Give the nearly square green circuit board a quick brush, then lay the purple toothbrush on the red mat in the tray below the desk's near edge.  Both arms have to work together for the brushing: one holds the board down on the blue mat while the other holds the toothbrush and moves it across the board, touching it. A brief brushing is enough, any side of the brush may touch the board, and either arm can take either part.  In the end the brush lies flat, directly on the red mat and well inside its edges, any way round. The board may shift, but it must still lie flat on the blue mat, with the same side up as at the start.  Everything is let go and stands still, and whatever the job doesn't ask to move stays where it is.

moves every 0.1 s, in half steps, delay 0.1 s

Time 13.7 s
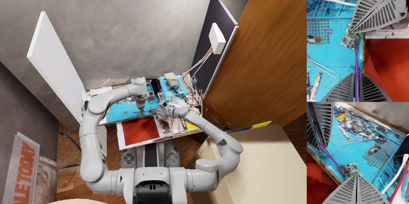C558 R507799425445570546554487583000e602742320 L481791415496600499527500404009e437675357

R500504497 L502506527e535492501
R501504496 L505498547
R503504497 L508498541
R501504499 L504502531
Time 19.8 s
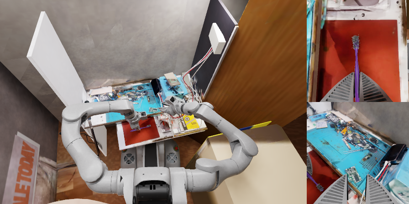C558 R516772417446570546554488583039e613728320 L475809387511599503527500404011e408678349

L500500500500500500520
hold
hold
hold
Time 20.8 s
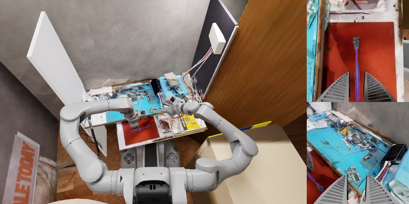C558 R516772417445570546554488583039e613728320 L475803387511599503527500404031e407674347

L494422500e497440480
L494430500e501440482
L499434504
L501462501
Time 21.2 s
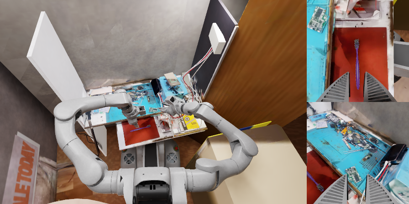C558 R516772417445570546554488583039e613728320 L473789387511599503527500404031e406665344

L499486499
L500496494
L500498494
L501498496
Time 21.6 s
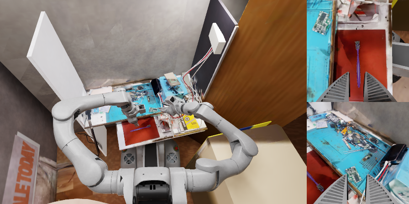C558 R516772417445570546554488583039e613728320 L473786387511599504527501404031e406662343

hold
hold
hold
hold
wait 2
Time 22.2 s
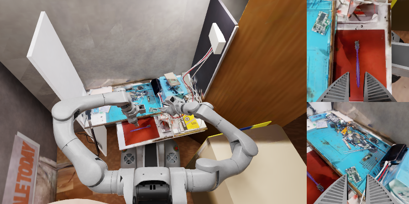C558 R516772417445570546554488583039e613728320 L473786387511599504527500404031e406662343

hold
hold
hold
hold
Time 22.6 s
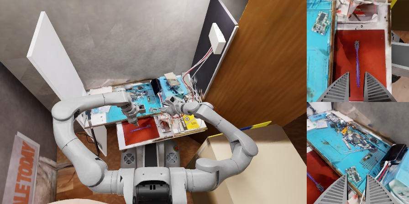C558 R516772417445570546554488583039e613728320 L473786387511599504527500404031e406662343

hold
hold
hold
hold
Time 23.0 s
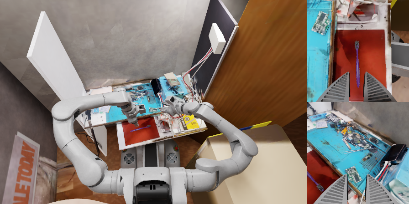C558 R516772417445570546554488583039e613728320 L473786387511599504527500404031e406662343

hold
hold
hold
hold
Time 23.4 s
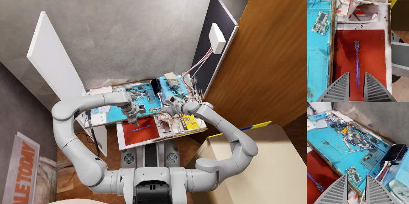C558 R516772417445570546554488583039e613728320 L473786387511599504527500404031e406662343

done
